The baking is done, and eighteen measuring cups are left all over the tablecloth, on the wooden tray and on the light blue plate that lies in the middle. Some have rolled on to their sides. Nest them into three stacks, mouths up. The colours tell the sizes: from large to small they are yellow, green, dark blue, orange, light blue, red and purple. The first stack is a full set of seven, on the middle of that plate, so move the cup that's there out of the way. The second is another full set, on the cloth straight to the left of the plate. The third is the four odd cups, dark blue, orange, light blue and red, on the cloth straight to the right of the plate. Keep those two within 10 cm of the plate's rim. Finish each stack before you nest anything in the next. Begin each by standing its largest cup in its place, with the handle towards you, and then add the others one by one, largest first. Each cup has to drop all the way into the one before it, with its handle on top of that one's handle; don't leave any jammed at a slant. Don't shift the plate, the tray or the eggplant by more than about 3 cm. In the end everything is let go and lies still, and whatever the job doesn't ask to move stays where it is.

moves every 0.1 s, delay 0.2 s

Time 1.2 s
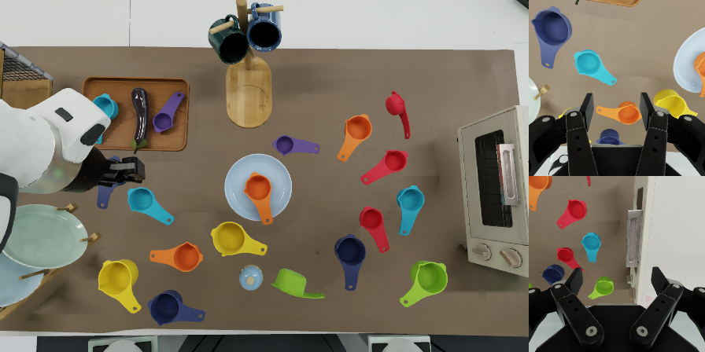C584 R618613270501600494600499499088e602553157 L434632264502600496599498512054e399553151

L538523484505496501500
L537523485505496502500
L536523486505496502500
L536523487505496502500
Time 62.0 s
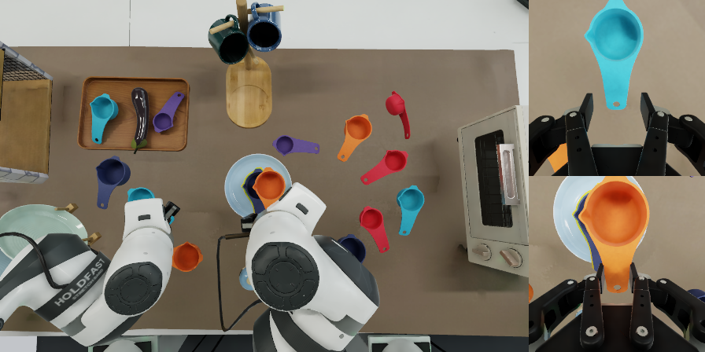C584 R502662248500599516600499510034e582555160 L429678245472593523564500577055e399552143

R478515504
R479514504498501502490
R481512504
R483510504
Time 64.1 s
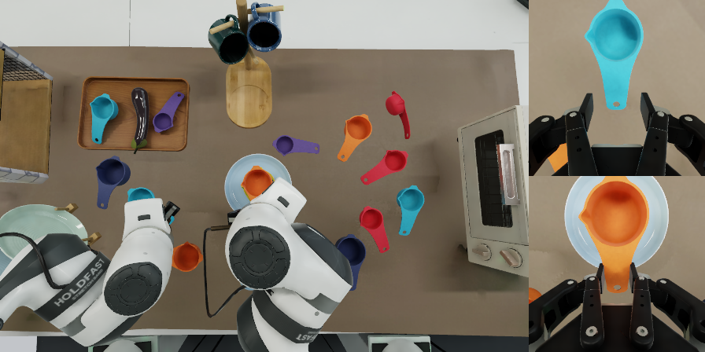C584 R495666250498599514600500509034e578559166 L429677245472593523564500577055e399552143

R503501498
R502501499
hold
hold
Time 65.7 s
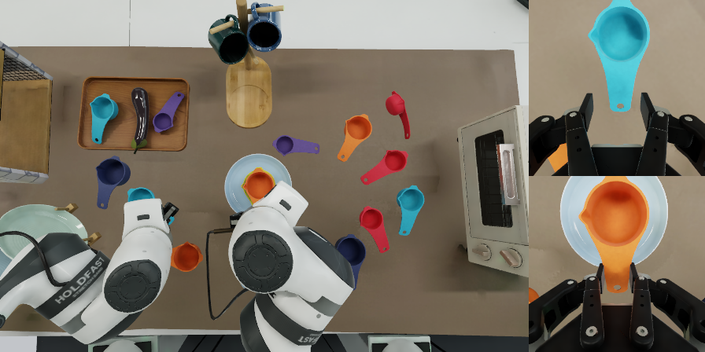C584 R496668249499599514600500509034e578558165 L428680244472594521563501577055e399552144

R499509504 L497517510
R498510504 L496516510
R498512504 L496517510
R497513504 L496517510
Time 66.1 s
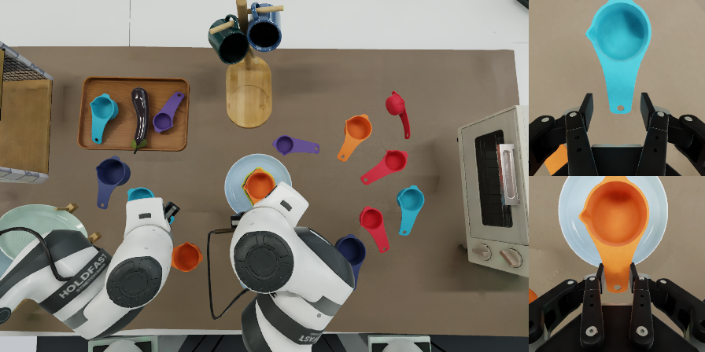C584 R496669248499599514600500508034e578558166 L428682245473594521564502577055e400552146

R497513504 L497515509
R496514505 L497514509
R496515505 L498513509
R496514505 L498512509
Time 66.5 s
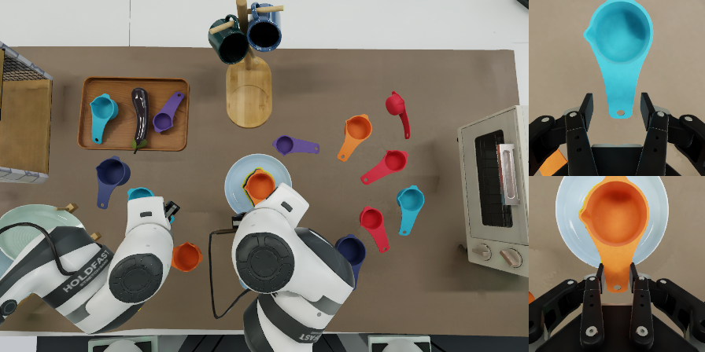C584 R497671248499599514600500508034e578558166 L427684245472594521564502577055e400553148

R496515504 L498511509
R496516504 L498511508
R496515504 L498510508
R497514504 L498509508
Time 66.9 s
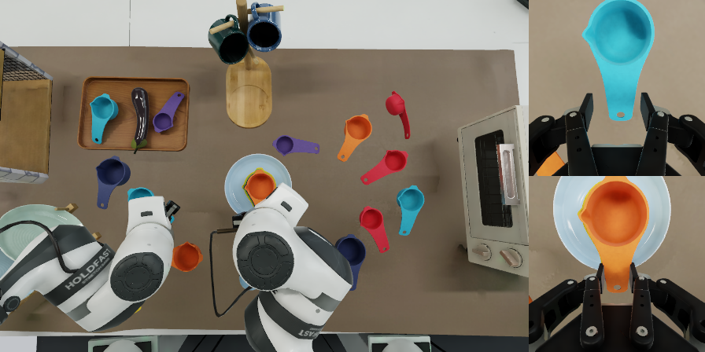C584 R496672248499599514600500508034e578559167 L427685245472594521564502577055e400553149

R496512504 L499509508
R496509505 L499509508
R496507504 L499508506
R496506504 L500506504
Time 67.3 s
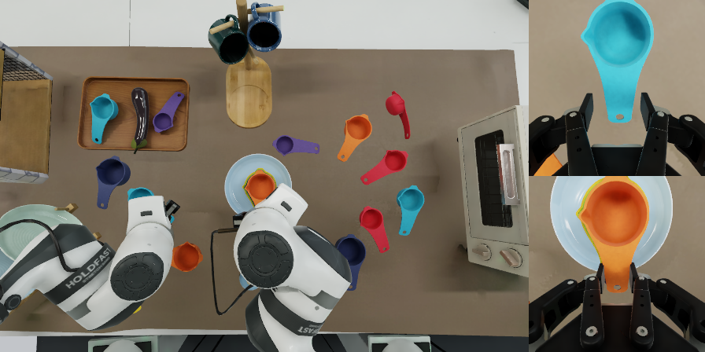C584 R497674248499599514600500508034e578559167 L427686247472594522564501577055e400553150

R496506504 L501503502
R496504504 L502499501
R496502503 L502497501
R496500503 L501496502
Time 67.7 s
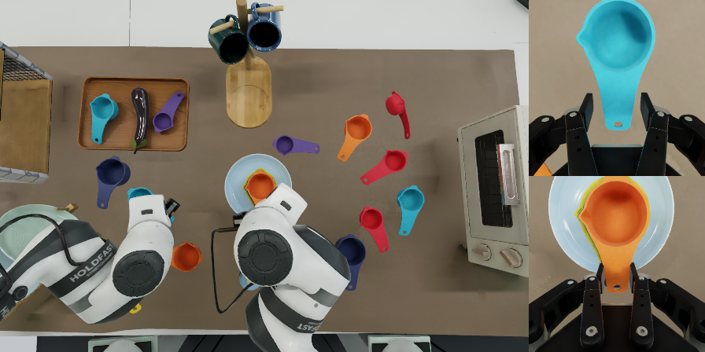C584 R497676249499599514600500509034e577560168 L426688247473594522564500577055e400553152

R498499502 L500496502
L499496502
L499497501
L499498500
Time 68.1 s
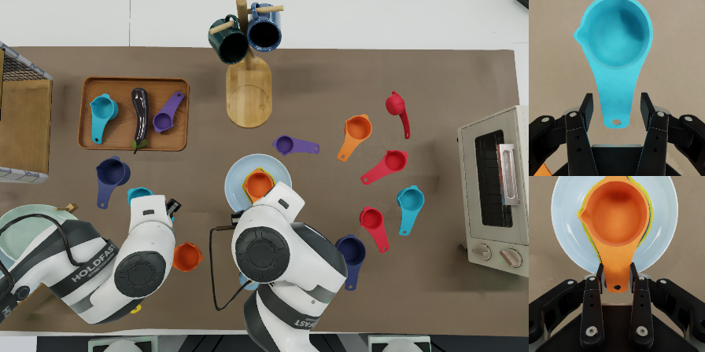C584 R495676250498599514600501509034e577560169 L427688247473594523564500577055e401553152

L499498500
L498499499
L498499499
L498499499
L499499499
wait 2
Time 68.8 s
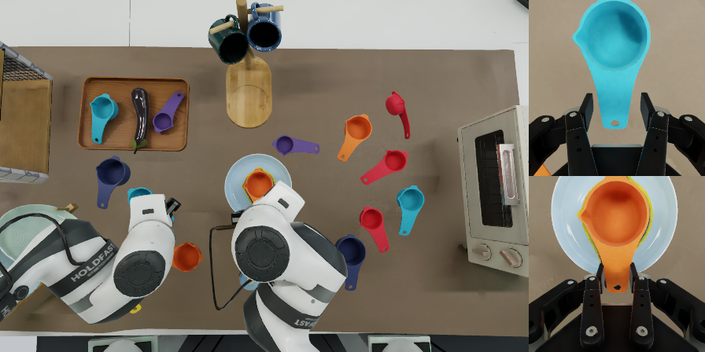C584 R496676250498599514600500509034e577560169 L427688248473593523564500577055e401553152

hold
hold
R500499499500500500520 L500498500500501500460
R500499499500500500520 L500499500500501500460
R500487499500501500520 L500499499499501500460
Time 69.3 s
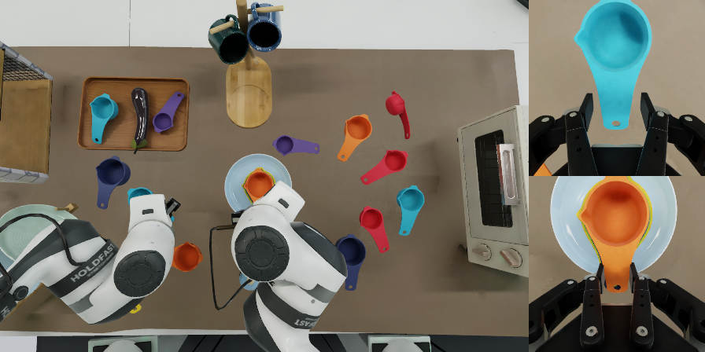C584 R496676250499599514600500509034e577560169 L427688248472593523564500577054e401553152

R500474498500501500513 L500499499499501500465
R511469501501506500500 L500487499499501499466
R522468501502511500500 L501474499499501499466
R535475501502515501500 L507463499498505498466
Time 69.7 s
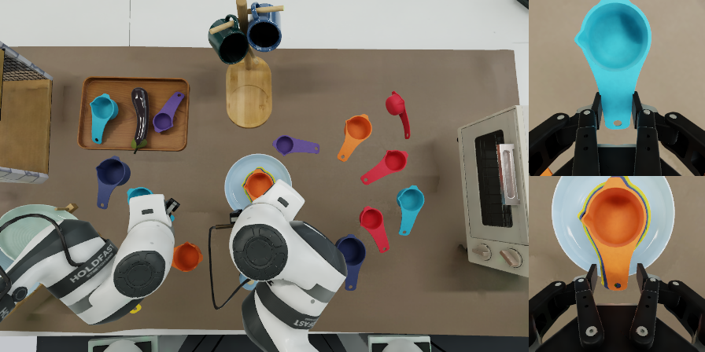C584 R496674250500599514600499508054e577560169 L426687248472593523564500577034e400553151

R544483501502516501500 L515457498498508497490
R550491500502517501500 L527461497497511496490
R552497499501518502500 L536467496497513496490
R552499498502518502500 L543476496496513496490
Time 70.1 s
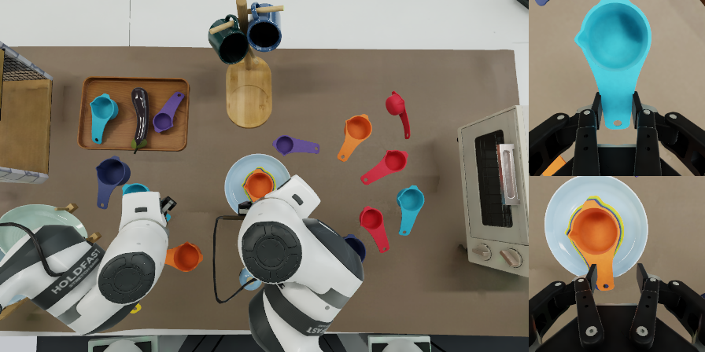C584 R505667254503598517600498493054e580558165 L428676249474593525569500572034e399552144

R550499499502518502500 L547482497495513496490
R549500499503517502500 L549487498494513496490
R548500500504517502500 L550490499494513496490
R548500501504517502500 L551493501494513496490
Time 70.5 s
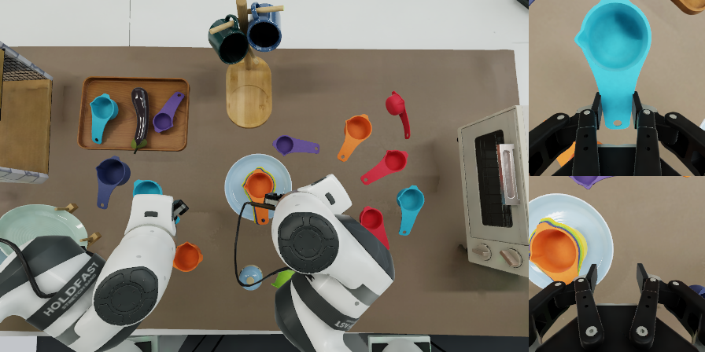C584 R519668257508598516597497475054e583556162 L440668249479594526579500561034e399552140

R549501502505517502500 L552497502493513496490
R549501502505517501500 L554500503492513496490
R549501502505517501500 L555501504492513496490
R548501502505517500500 L556502504492514496490
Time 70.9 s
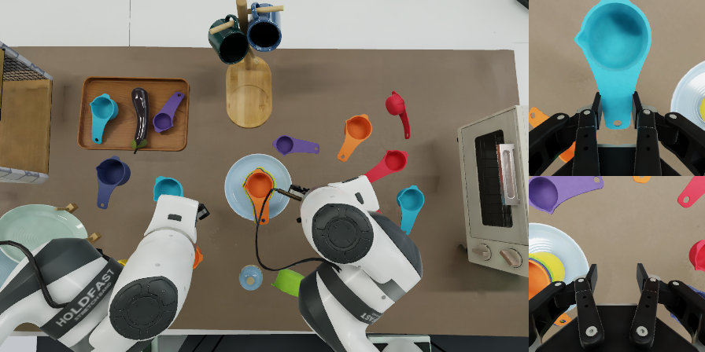C584 R532669259511598517591497458054e586555160 L452663248484595527587500550034e400552142

R548501502505516500500 L556503504492514496490
R548501502505516500500 L556503504492513496490
R548501502505516501500 L556503504492513497490
R547502502505517501500 L556505504492513497490
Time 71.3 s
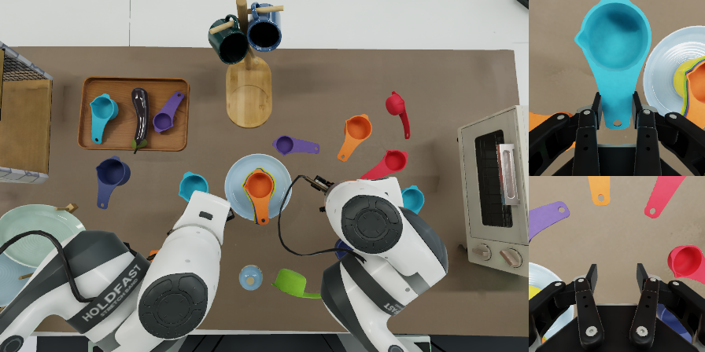C584 R545670262516597517582496443054e588554159 L466661249489596525593501537034e403553147

R547502502505517500500 L556506504492513497490
R533501499504512501500 L543508503493509497490
R530501498504510501500 L540510503493509497490
R527502498504509501500 L536511503493508497490
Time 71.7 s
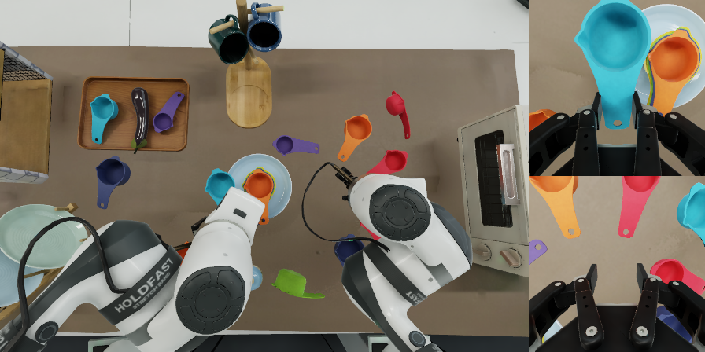C584 R558672264521597516571497430054e590554159 L479659250493597523597501524034e407554152

R527502498504509501500 L536511502493508497490
R522501497503507501500 L530511501494506497490
R518503497503506501500 L526514501494505498490
R515504497503505501500 L522516500494504498490
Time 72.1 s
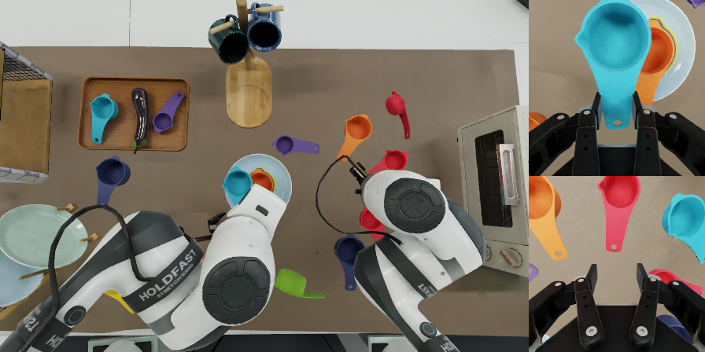C584 R564673265523596515565497424054e591554159 L486660250495598521599502517034e409556156

R514505497503505501500 L520517500494504498490
R513506497503505501500 L518517501495504498490
R512506498503504501500 L517517501495504498490
R512507498502504501500 L517516501495503497490
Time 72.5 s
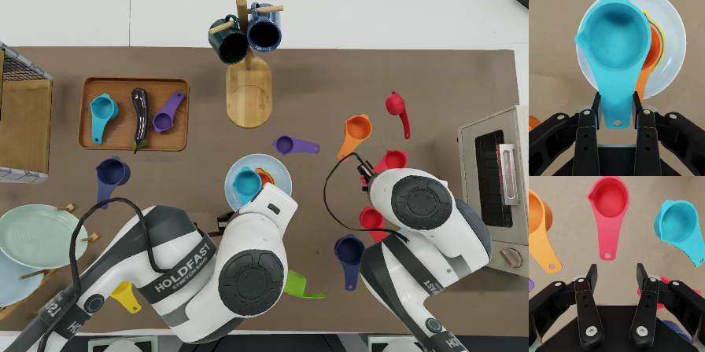C584 R568673266524596515561497421054e592554159 L490662250495598520599502513034e411557160

R511507499502504502500 L518516501495503497490
R510507499502503502500 L517514501496503497490
R507507499502502502500 L515512501496502497490
R504506498 L513511501497501497490
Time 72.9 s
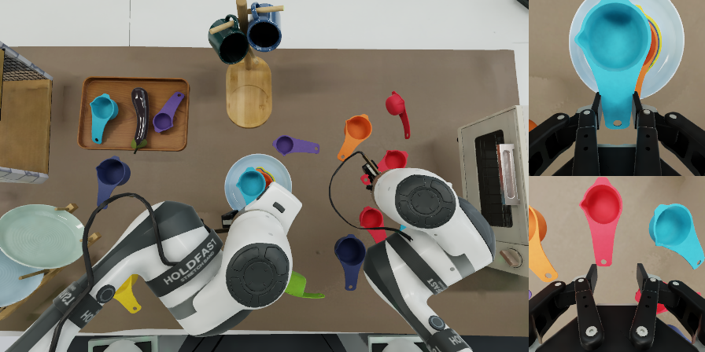C584 R571674266525596514557497418054e592554159 L492664250496598518600503509034e412558162

R502505498 L512509501497501497490
R502504498 L511509501497501497490
R502504498 L511509501497500497490
R502504498 L510508501497500497490
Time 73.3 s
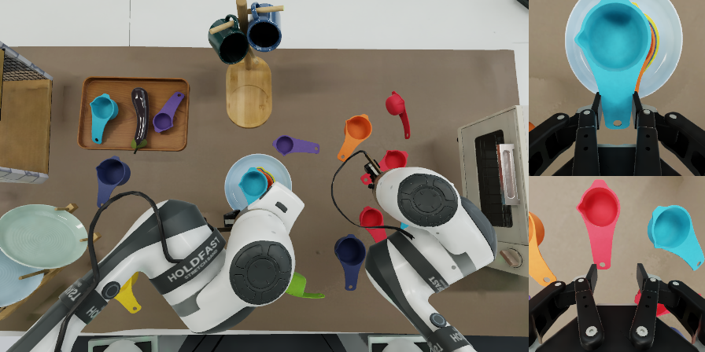C584 R572675266526596514556497417054e592554160 L493665250496598518600503508034e413559163

R502503498 L508507502498500498490
R502501498 L504504502
R500499498 L501501502
R499497498
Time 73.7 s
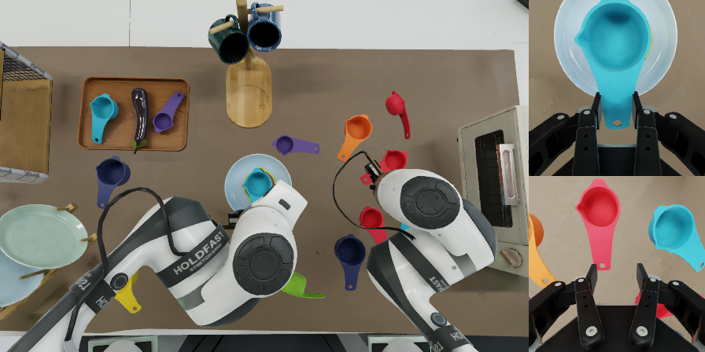C584 R573676266524596515556499417054e592554160 L495667250498599515600501508034e414560165

R499497498 L499497500
R500497498 L498497499
R501497498 L498498498
R502497499 L498498498
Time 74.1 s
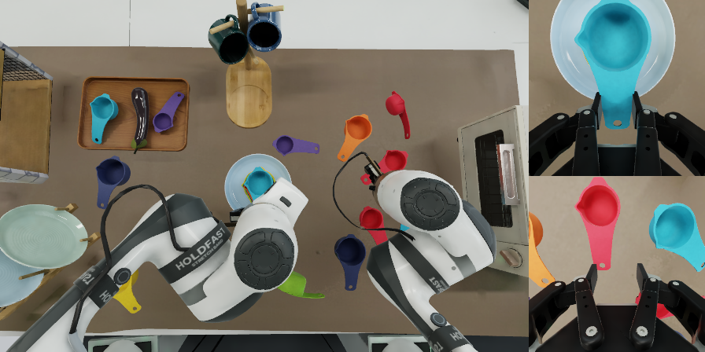C584 R572676266524596516556499417054e592554160 L496667251499599515600500508034e414560165

R501498499 L498498498
L497498498
L497498498
L497498498
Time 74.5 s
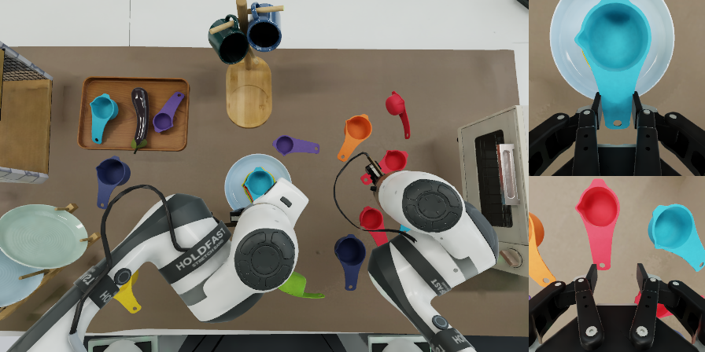C584 R572676266524596516556500417054e593554159 L496667251499599515600500508034e414560165

L497499498
L497500498
L497501498
L497501498
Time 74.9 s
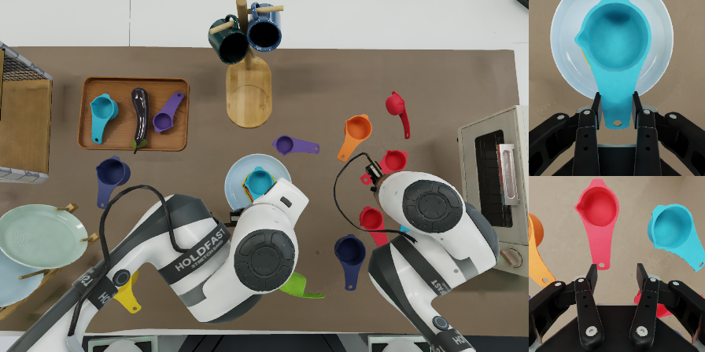C584 R573676265524596516556500417054e593553159 L496667251499599515600500508034e414560165

L497501498
L498501498
L498500498
hold
hold
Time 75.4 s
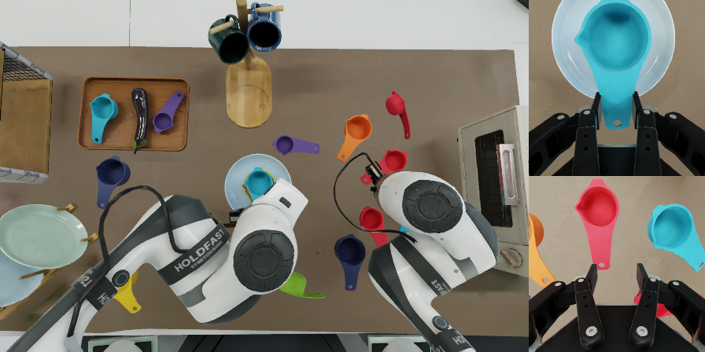C584 R572676265524596516556500417054e593553159 L496667251498599515600500508034e414560165

hold
hold
hold
R500501503 L500502501
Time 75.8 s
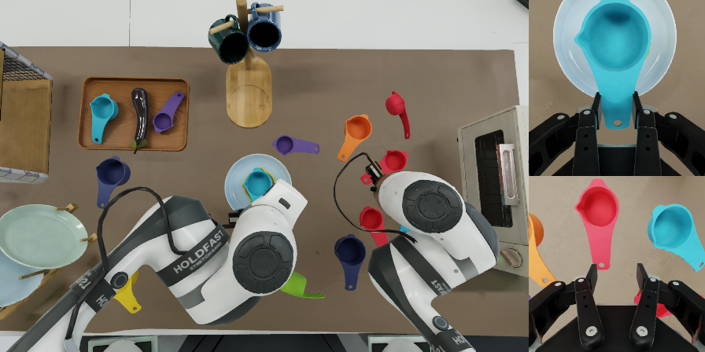C584 R573676265524596516556500417054e593554159 L495667250498599515600501508034e414560165

R500502506 L500503501
R499503509 L500505501
R499504511 L501505501
R499505514 L501506502
R499506517 L502506502
R499507518 L502507503
R499508519 L503507503
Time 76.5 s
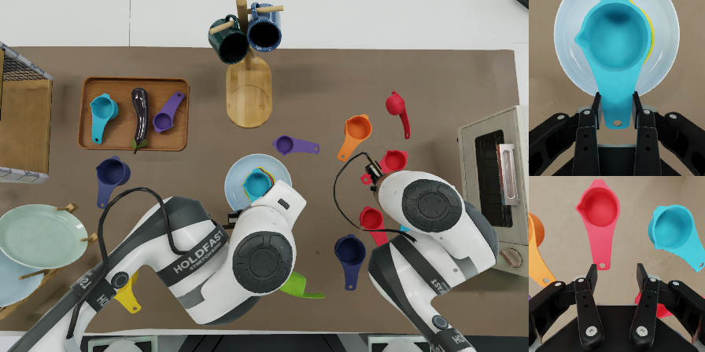C584 R572676266524596516556500417054e592554159 L495668250498599515600501508034e414559164

R499508519 L503507504
R500510517 L504507505
R501511516 L505507505
R502512514 L505507505
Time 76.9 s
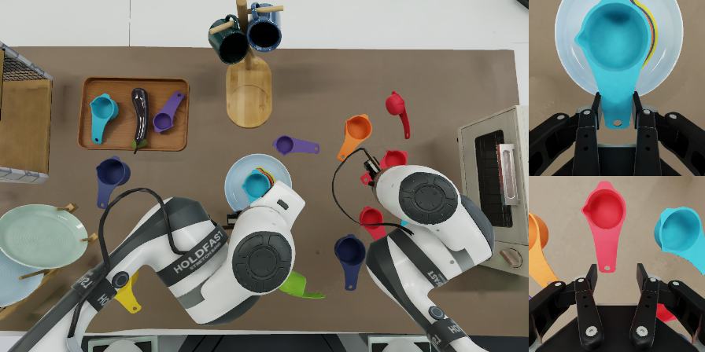C584 R572677269524596516556500417054e592555162 L494668249497599514600502508034e414559165

R502513514 L506508505
R502513514 L506508506
R501514515 L506508506
R501514515 L506508506
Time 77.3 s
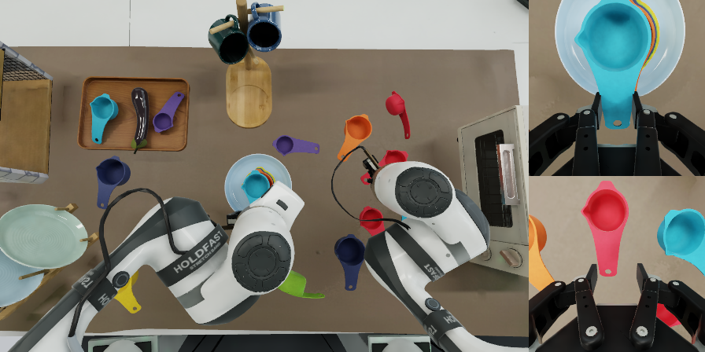C584 R573679269525596515556498417054e592555165 L494669249497599514600502508034e414559165

R500514515 L506509506
R500513515 L506509506
R500513515 L506510507
R501513514 L507511507
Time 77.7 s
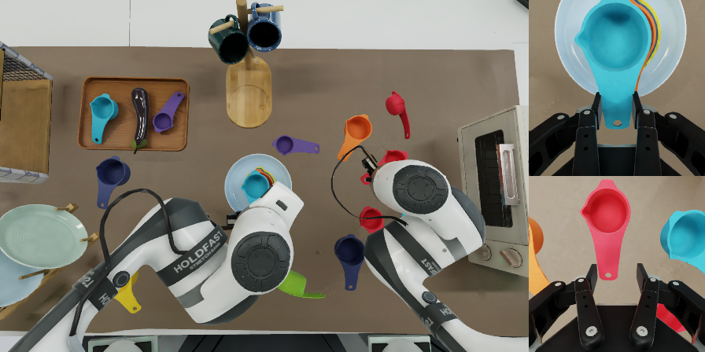C584 R573682270525596515557498418054e591556167 L494670249497599514600502508034e414560165

R502514514 L507512507
R501513513 L507513507
R501513513 L506514506
R501513513 L506516506
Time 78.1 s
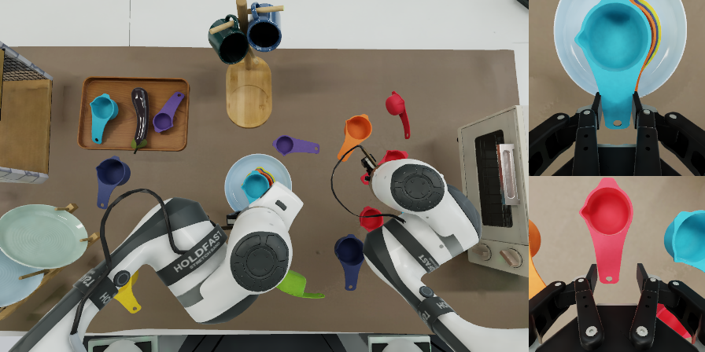C584 R574685271525596515557498418054e591557168 L494670249498599514600501508034e414560165

R502514513 L506517506
R502513513 L506517506
R501511513 L506515507
R500508512 L506511507
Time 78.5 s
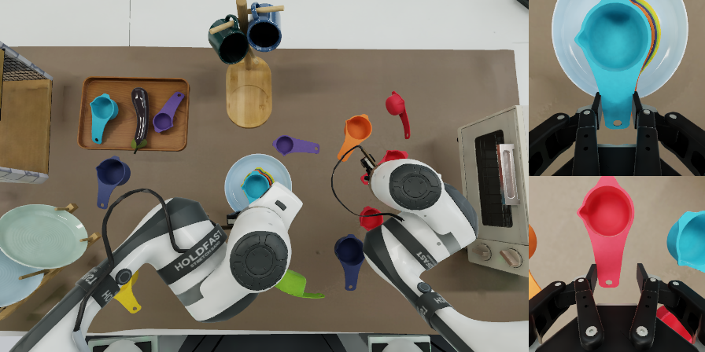C584 R574687271525596515557498418054e591558170 L494672249498599514600501508034e414560165

R500507511 L506509508
R500506511 L506507508
R500506511 L506507508
R500506509 L505507507
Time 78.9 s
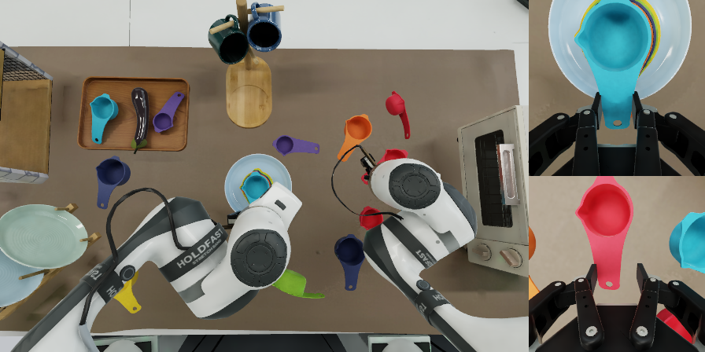C584 R574687272525596515557498418054e591558171 L494673249498599513600501508034e414560166

R500505507 L504505506
R499503504 L503502504
R499500502 L502499503
R499497500 L501499503
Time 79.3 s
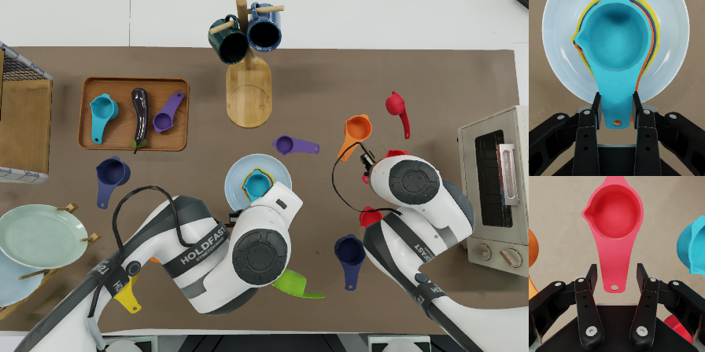C584 R575690275524596515556499417054e591559173 L495675250499599515600500507034e415561167

R499496499 L501499503
R499497498 L501499503
R500497497
R500498497
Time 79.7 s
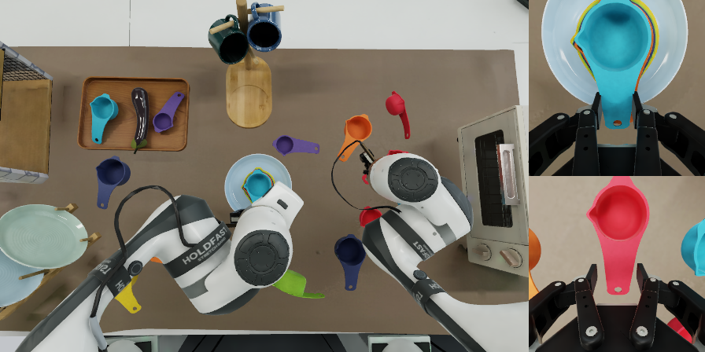C584 R575690275524596516556500417054e591559174 L495675251499599515600500508034e415561167

R500498497
R500498497
R500498497
R500498497
R500498497
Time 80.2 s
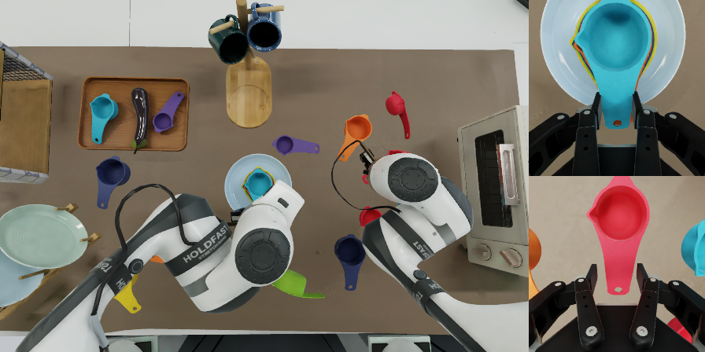C584 R575690275524596516556500417054e591559174 L495675251499599515600500508034e415561168

R500498496
R500499496
R500500496
R500500497
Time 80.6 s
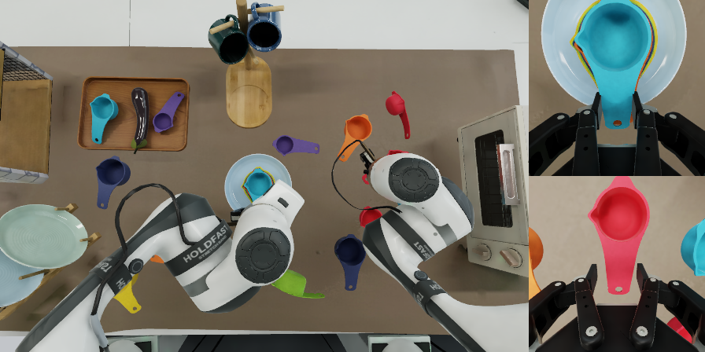C584 R574689275524596516556500417054e591559173 L495675251498599515600500508034e415561168

R500500498
hold
hold
hold
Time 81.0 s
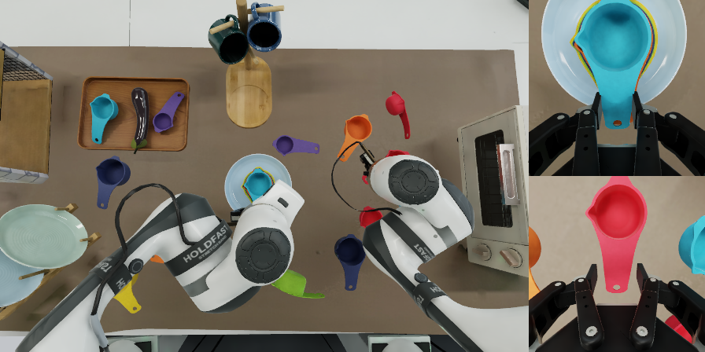C584 R574689275524596516556500417054e591559173 L495675251498599515600501508034e415561168

R500500500500500500460 L500500499500501500521
R500500500500500500460 L500500499500501500521
R500499500500500500460 L499486498500500500521
R500499500500500500464 L499473497500500500513
R500487500500500500467 L489467490497498499500
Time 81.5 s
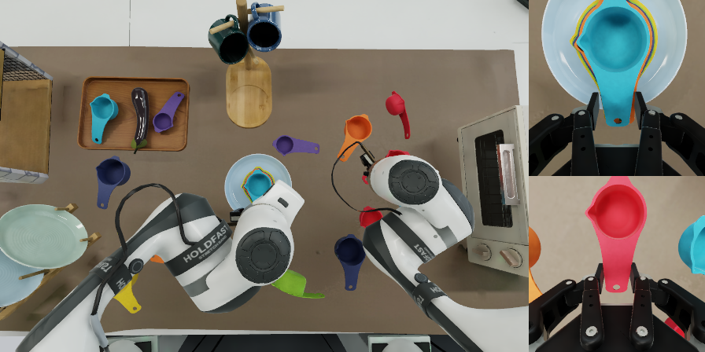C584 R574689275524596516556500417034e591559173 L495675251498599515600501508055e415561167

R500474500500500500467 L478465481495496498500
R493464498499495500467 L468471472493495497500
R485458496499490501490 L459478467492495497500
R473462493497486503490 L453487463491495497500
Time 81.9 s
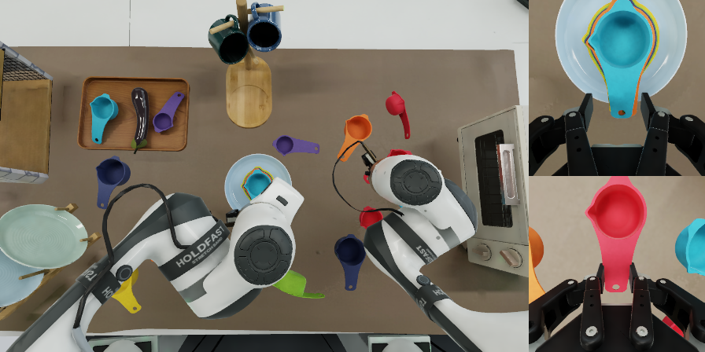C584 R575684275525595517556500417034e591558170 L492667249496599512599502512055e413559164

R466468490497484504490 L451492461491494496500
R461476487496483504490 L452494461492494496500
R458482486496482503490 L452495461492494496500
R457487485496482503490 L453495460492494496500
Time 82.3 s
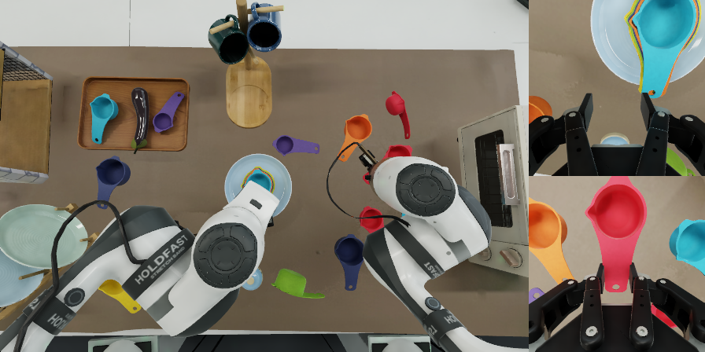C584 R567673273522596520567500426034e591555163 L480665242497600503598503518055e408556156

R456489485495483503490 L453495460492494495500
R456491485495483503490 L454495460493494494500
R456491485495483503490 L454496460493494494500
R455490487496482504490 L454496460493493494500
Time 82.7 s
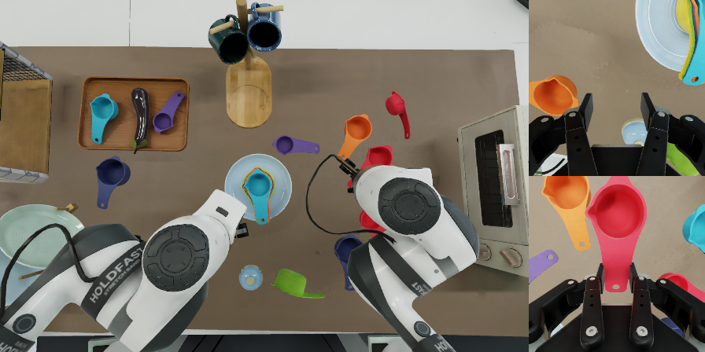C584 R556670269518596521577499436034e590554160 L469665235498600495597503524055e404553149

R454490488496482504490 L455497460493493494500
R454490489496482503490 L456497461493493494500
R453490490495483503490 L457498461494493493500
R452491490495483503490 L458498462494493493500
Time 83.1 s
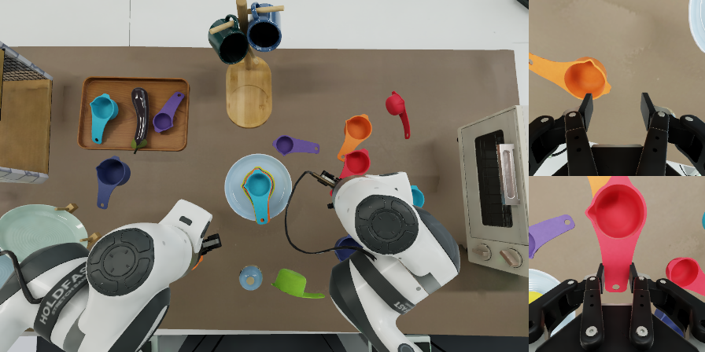C584 R542667264513597522587499451034e589554157 L455664225500599486595504532055e398552139

R452492490495483503490 L459498461494493493500
R451493491495482503490 L459498461494493492500
R450495491494482503490 L460498461494493492500
R449497492494482503490 L461499462495493491500
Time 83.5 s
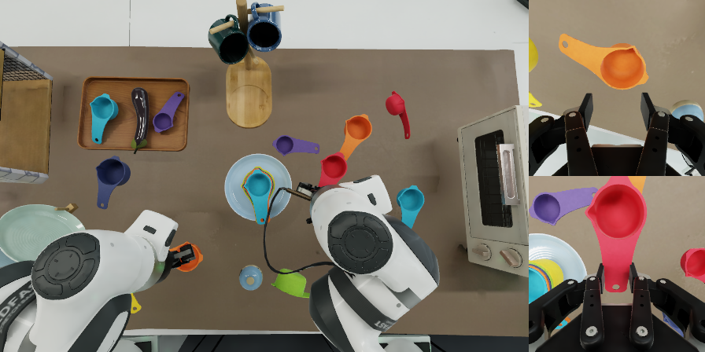C584 R531664260509597522593499464034e587554157 L444664218503598479593505537055e394552131

R448499493494482502490 L462500462495493491500
R447502494494483502490 L463501462496493491500
R446504494493483502490 L464501462496493491500
R459505498494487503490 L477501471498495492500
